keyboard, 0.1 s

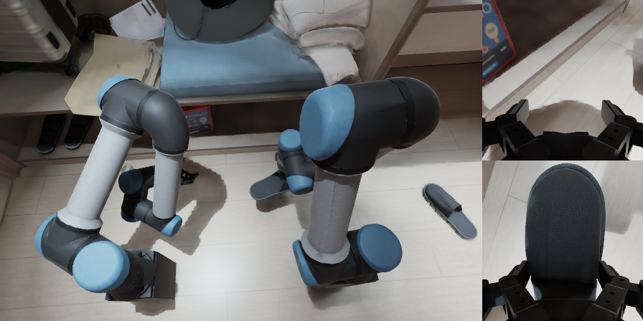R 167 1010 459, 8 100 4, 43 0 -90, 75. L -223 1016 501, 53 67 52, 70 0 -72, 85. Camera 1175, -1 89 46, 100 1 0

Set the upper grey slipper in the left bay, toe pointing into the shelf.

R> x39 L> d17 f2 s4 e1
